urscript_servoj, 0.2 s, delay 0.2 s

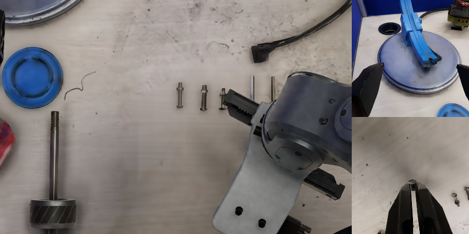R joints -103 -47 113 -24 11 12 46, 169 -59 37, -18 10 -98, 45 89 0, 3. L joints -3 8 32 -31 -1 37 -43, 286 224 92, 93 -21 -31, -22 -98 2, 82. Camera 172 -2 694, 5 4 -100, 5 -100 -4
servoj([-1.7994, -0.8193, 1.9777, -0.4217, 0.1883, 0.2012, 0.8013]) # right
rq_move(245) # right
servoj([-0.0471, 0.1349, 0.5508, -0.5364, -0.0210, 0.6459, -0.7445]) # left
rq_move(0) # left

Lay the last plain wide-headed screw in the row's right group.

servoj([-1.7871, -0.7757, 2.0311, 0.2660, -0.1460, -0.7313, 0.7656]) # right
rq_move(255) # right
